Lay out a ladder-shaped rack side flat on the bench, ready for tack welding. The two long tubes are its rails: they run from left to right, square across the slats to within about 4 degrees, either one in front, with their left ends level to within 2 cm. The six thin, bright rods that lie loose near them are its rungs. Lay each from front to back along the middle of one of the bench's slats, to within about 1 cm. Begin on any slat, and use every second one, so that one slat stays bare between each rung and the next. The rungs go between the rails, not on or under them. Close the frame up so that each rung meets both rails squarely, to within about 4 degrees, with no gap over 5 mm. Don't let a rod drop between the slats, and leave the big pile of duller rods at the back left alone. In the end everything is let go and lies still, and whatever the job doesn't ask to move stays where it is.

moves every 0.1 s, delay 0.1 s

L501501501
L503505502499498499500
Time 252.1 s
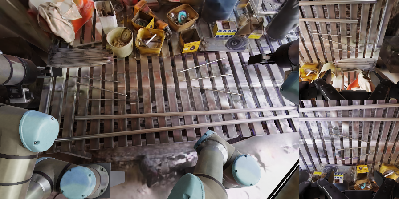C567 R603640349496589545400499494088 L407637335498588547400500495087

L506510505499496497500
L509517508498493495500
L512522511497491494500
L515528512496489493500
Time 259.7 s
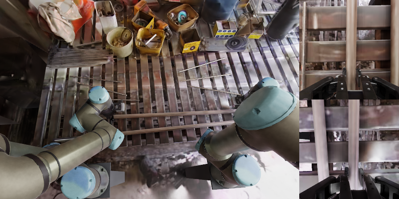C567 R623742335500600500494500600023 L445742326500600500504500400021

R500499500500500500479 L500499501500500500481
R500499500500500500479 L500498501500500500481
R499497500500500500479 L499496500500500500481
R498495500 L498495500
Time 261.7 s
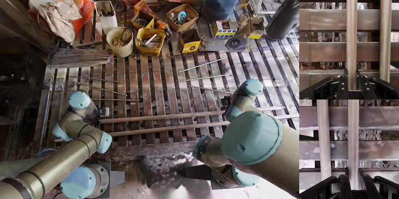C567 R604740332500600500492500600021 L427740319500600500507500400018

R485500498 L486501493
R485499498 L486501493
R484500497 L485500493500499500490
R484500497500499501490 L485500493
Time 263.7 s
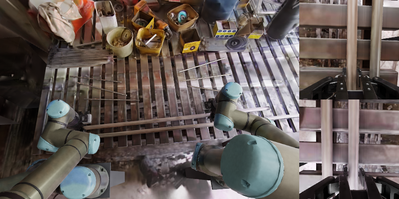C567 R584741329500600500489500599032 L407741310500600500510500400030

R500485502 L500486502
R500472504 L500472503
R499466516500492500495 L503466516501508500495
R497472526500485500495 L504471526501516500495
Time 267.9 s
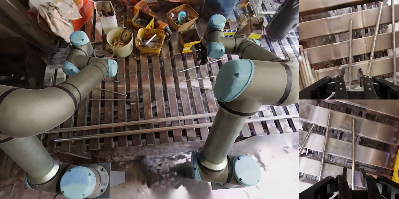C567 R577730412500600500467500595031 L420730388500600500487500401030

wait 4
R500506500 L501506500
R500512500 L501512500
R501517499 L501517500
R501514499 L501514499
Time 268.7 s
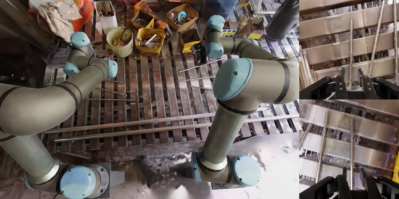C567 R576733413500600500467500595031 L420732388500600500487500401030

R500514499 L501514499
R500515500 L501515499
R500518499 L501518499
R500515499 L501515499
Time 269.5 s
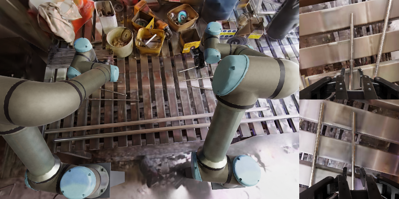C567 R577742413500600500467500595031 L420741388500600500487500401030

R500502500500501500470 L501502499500501500470
R500501500500501500470 L501501499500501500470
R500500500500501500471 L501501499500501500471
R501499500500500500486 L501500500500500500486
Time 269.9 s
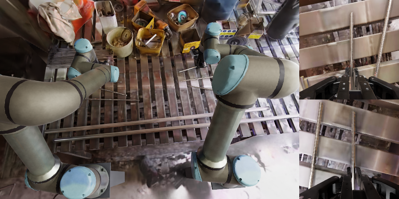C567 R576742413500600500468500595011 L420742388500600500487500401010

R501499500500500500493 L501499500500500500492
R501498500500500500493 L500499500500500500492
R498483497500499500493 L498483498500501500492
R496468495500498500493 L495468496500502500492
R483458482501490500493 L480457485500510500492
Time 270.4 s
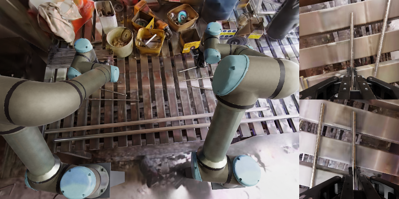C567 R576740412500600499468500595008 L420740387500600500486500401007

R471460469501483500493 L466460474500518500492
R462463457500477500493 L456463465500523500492
R461464457500477500493 L456464464501523500492
R462464457500477500493 L455464464501522500492
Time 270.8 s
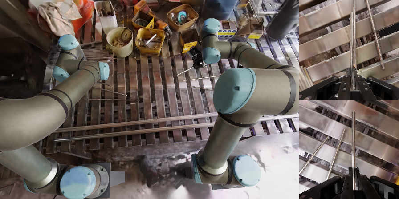C567 R566726401500600500449500586008 L409726378500600499466499406007

R461464457500478500493 L455464464500523500492
R462464457500478500493 L455464464500523500492
R461465457500478500493 L456464464500523500492
R462465457501478500493 L456464463500522499492
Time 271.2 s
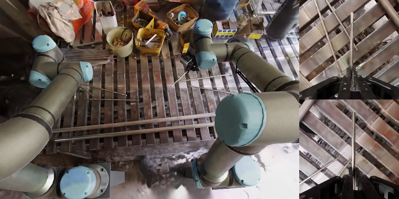C567 R552713386500600499427500569008 L393713366500600500440500420007

R462465457500478500493 L456464464500522500492
R462465457500477500493 L455464464501523500492
R462465457500477500493 L455463465501523500492
R466468463501481500493 L461468469500520500492
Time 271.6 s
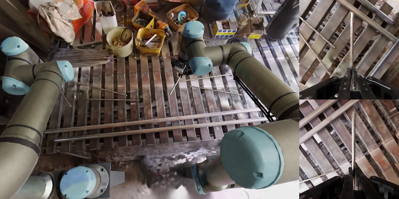C567 R538701371500600499411500545008 L377701352500600500420500439007

R472473468501484500493 L468472475500516500492
R485485483500491500493 L483485486501509500493
R494493493500496500493 L491492494501504500493
hold
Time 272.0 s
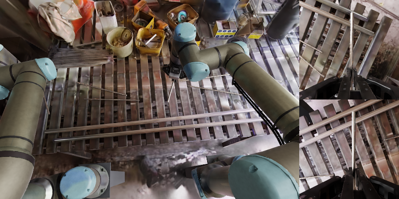C567 R529693361500600500404500529008 L367693344500600500411500455007

hold
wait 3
R498505500500498500493 L499504500500502500492
R495511500500497500493 L498510500500503500493
R493516499500495500493 L498516500500504500492
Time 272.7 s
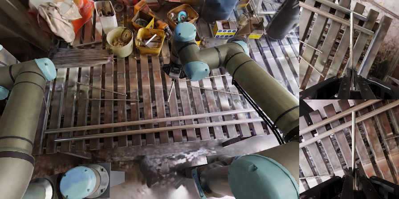C567 R529694361500600500404500528008 L367693344500600500410500456007

R493516499500496500493 L498517499500504500492
R494516498500496500493 L498517499500504500493
R496511499 L498512499
R496511499500497500493 L498512499499502500493
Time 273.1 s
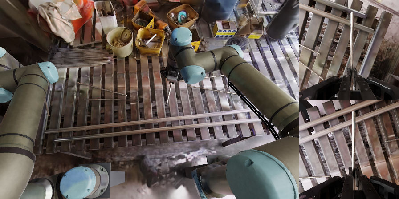C567 R527699361500600500403500524008 L366699344500600500408500460007

R496512500500496500493 L498513500499503500493
R494516499500495500493 L498518499500504500493
R494517498500496500493 L498518499500505500492
R494516498500496500493 L498518499500504499492
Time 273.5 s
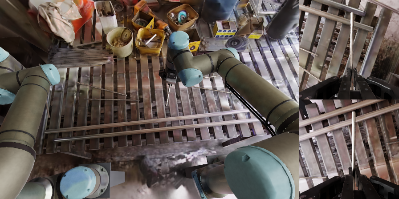C567 R525703361500600500402500520008 L365703344500600500407500464007

R494517499500496500493 L498517500499504499493
R494516499500495500493 L498518499500504500492
R494516499500496500493 L498516499500504500493
R494515498500496500493 L497517499500504500492
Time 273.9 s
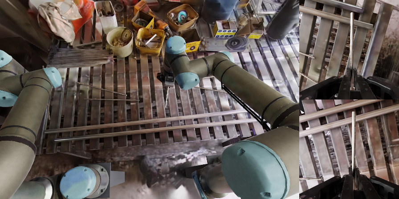C567 R523709360500600500401500515008 L364709344500600500405500469007

R494516499500496500493 L497516499499504500492
R494516498500495500493 L498518499500504500493
R494516499500495500493 L498517499500504500493
R494516498500496500493 L498518499500504500492
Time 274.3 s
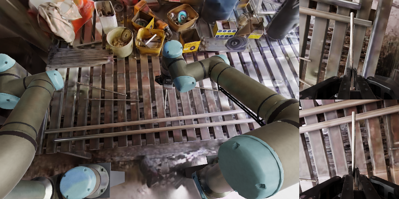C567 R521714360500600500400500510008 L363714344500600500404500474007

R494517499500496500493 L498517499499504500493
R494517498500496500493 L498518499499504500492
R494515499500496500493 L498516499500504500493
R494515499500496500493 L498517498500504500493
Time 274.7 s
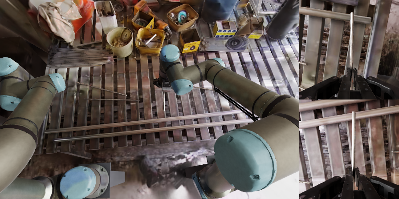C567 R519720360500600500400500505008 L362720344500600500402500478007

R494515499500496499493 L498517498500504500493
R494517498499495499493 L498518499499504499493
R494516498500495500493 L498517499500504500492
R494516499500496500493 L498517499500504500493
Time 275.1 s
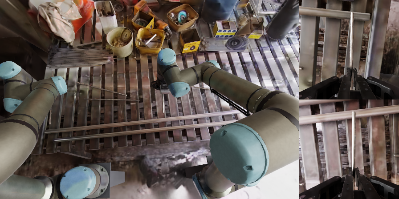C567 R517725360500600500400500500008 L361725344500600500401500483007

R494516499500496500493 L498517499500504500493
R494517499499496500493 L497518499499505499493
R494515500500496500493 L498517499500504500493
R495515499 L499517499
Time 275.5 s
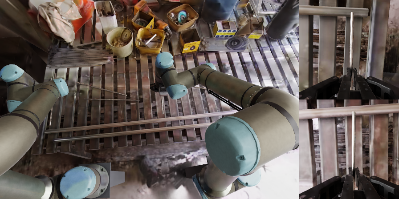C567 R515731360500600500400500495008 L360731344500600500401500489007

R497516498500498500493 L500516499500501500493
R499517499 L500517499
R499518499 L500517499
R499517499500499500493 L500518499500501500492
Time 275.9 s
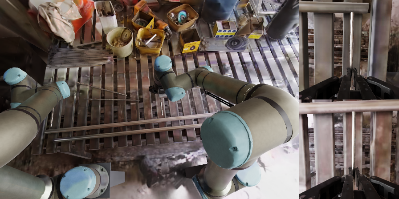C567 R513736359500600500400500493008 L360736344500600500400500490007

R499513499 L500513499
R499509499 L501510499
R500507499 L501507499
R500506499 L501507499
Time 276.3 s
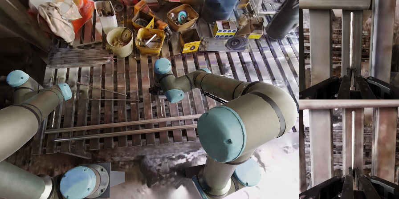C567 R513740359500600500400500492008 L360740344500600500400500491007

R500504499 L501505499
R500502500500499500515 L501503499499500500514
R500501500500499500515 L501502499499500500515
R500500499500499500524 L501501499499500500523
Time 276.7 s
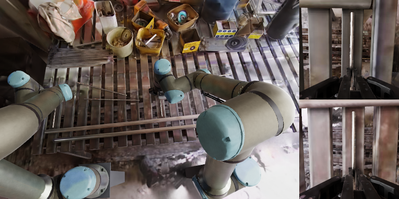C567 R513742359500600500400500492013 L360741344500600500400500491011

R500499499500500500514 L500500500500500500514
R501487500500500500509 L501488500500500500509
R501475500 L502476500
R508471504500506500500 L509470502500507500500
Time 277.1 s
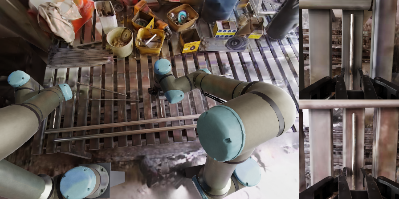C567 R513739359500600500400500491031 L360740343500600500400500491030

R514476507500512500500 L515475503500513500500
R520481511500518500500 L522481504500518500500
R520482512500519500500 L523483504500518500500
R519486511500516500500 L522487503500516500500
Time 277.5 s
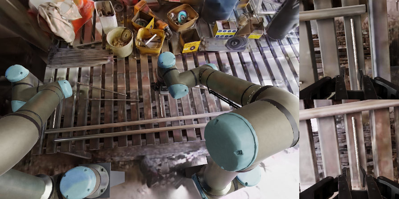C567 R518731361500600499400500506031 L365731345500600500400500507030

R516489509501513500500 L518489502500513500500
R509493505501507500500 L510494500500507500500
R504497502500503500500 L504497499500503500500
hold
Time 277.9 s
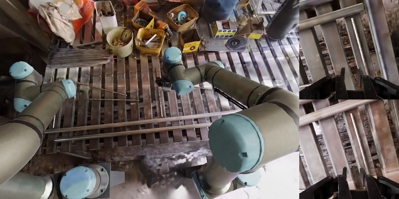C567 R523728364500600500402500521031 L371728346500600500402500521030

hold
hold
L504500501500503500500
L515501506500510500500
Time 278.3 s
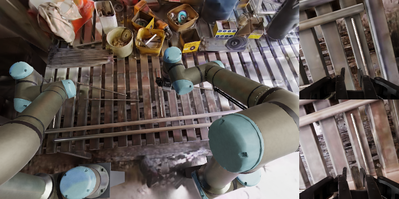C567 R523728364500600500402500520031 L371728345500600500402500521030

L532501513500521500500
L549502519500532500500
L563502521500540500500
L572503520500546500500
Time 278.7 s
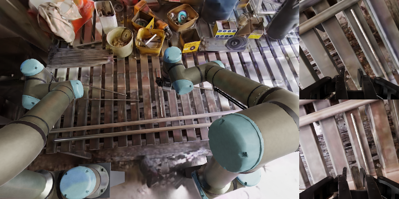C567 R523728364500600499402500520031 L383728350500600500412500547030

L578502516500549500500
L579502511500550500500
L578502506500548500500
L571502502500545500500
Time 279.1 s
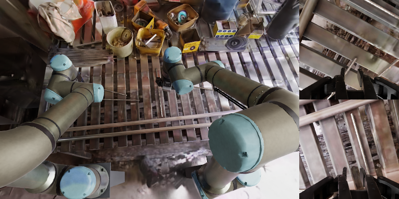C567 R523728364500600499402500520031 L411729355500600499454500589030

L561502499500539500500
L547502497500530500500
L530501497500518500500
L513500499500508500500
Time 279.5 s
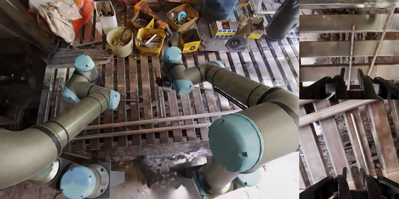C567 R523728364500600499402500520031 L431730354500600499498501600030

L503500500
hold
hold
hold
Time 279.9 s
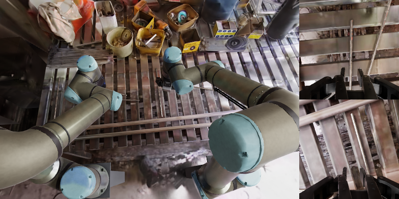C567 R523728364500600499402500521031 L433730354500600499503501600030

R503500503500503500500
R514500511500511500500
R529501523500522500500
R545502533500532500500
R558503539500539500500
R568503540500544500500
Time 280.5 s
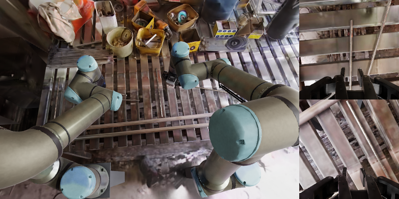C567 R535728373500600500412500547031 L433730354500600500503501600030

R574503538500547500500
R576503534500547500500
R574503529500544500500
R566503522500538500500
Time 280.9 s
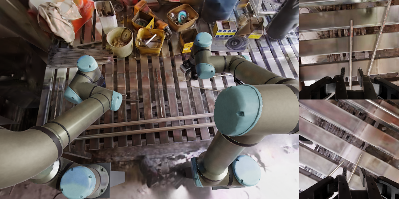C567 R561729386500600500452500587031 L433730354500600499503501600030

R552503515500530500500
R533502509500519500500
R515501504500509500500
R504500502
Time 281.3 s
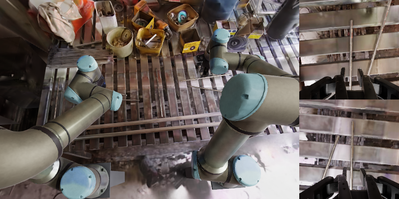C567 R578730391500600500484500599031 L433730354500600499503501600030

hold
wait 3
R500506499 L500506500
R500512498 L499512500
R501517498 L499516501
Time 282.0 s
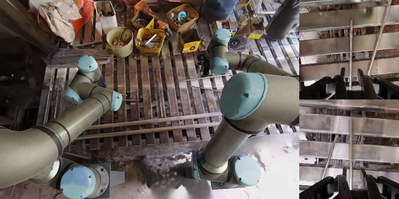C567 R579731391500600500485500599031 L433731354500600500503500600030

R501514498 L499513501
R501514499 L499513501
R500515499 L499515500
R500518499 L499517500
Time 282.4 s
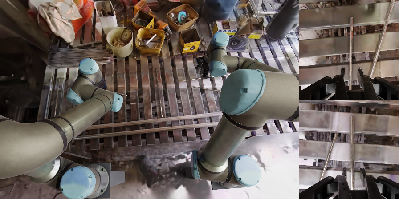C567 R579736391500600500485500599031 L433736354500600500503500600030

R500515498 L499514500
R500511499 L499510500
R500508499 L499507500
R500506500500500500495 L500505500500501500495
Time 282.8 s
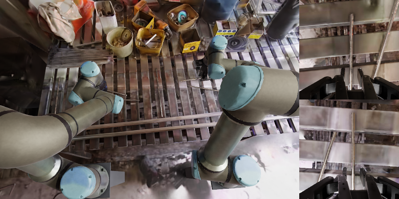C567 R579741390500600500485500599031 L433741354500600499503501600030

R500504499500500500495 L500504500500501500495
R500502499500500500469 L500502500500500500469
R500500499500500500474 L500500500500500500474
R500500500500500500475 L500499500500500500475
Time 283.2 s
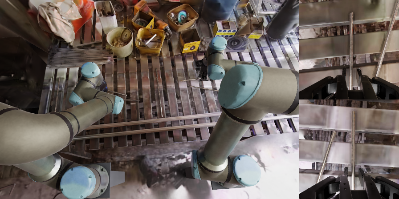C567 R579742390500600500485500599018 L433742354500600499503501600016

R500499500500500500491 L500499500500500500491
R500499500500500500493 L500498500500500500492
R500499500500500500493 L500498500500500500492
R499485498500499500493 L502484501501500500492
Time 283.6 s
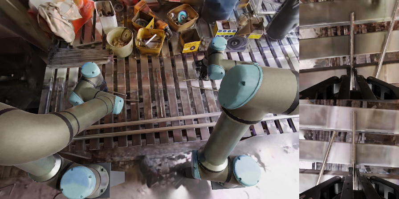C567 R579742390500600500485500599008 L433742354500600499503501600007

R498472497 L504472501
R497470494501492500493 L508470501501491500492
R495479492501486500493 L511480501500484500492
R493488487500481500493 L515488501500478500492
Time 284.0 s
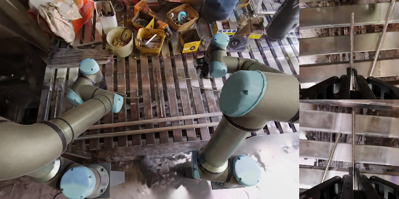C567 R578735389500600500480500598008 L434734354499600500497500600007

R492489486500481500493 L516489501500479499492
R492490485500481500493 L517490500500478499492
R493489485500481500493 L517489500500478500492
R493489485500482499493 L518489500500478500492
